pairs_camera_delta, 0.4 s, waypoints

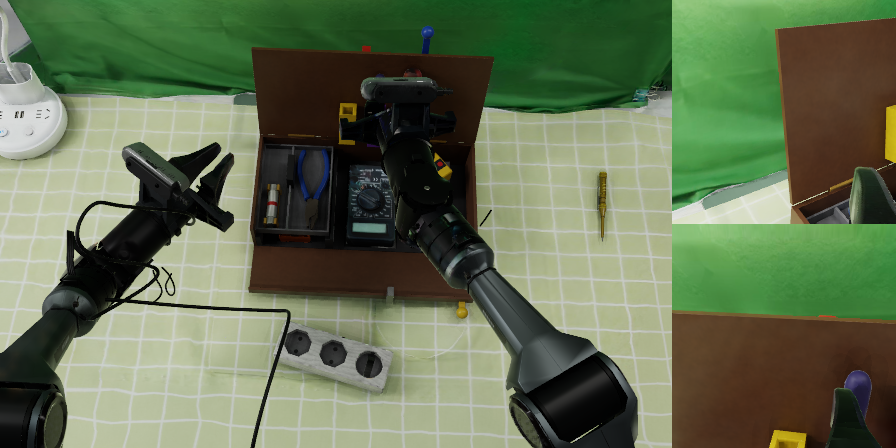R 67 -173 956, -14 -69 71, 99 -8 11, 28. L -150 -86 946, 58 -67 47, 81 53 -24, 23. Camera 1027, 0 -42 -91

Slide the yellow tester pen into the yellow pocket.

R: position x=+99 y=+55 z=+25 rotation rx=-13.8 ry=+2.7 rz=+3.4 grip=+1 | L: position x=+0 y=+0 z=+0 grip=+1
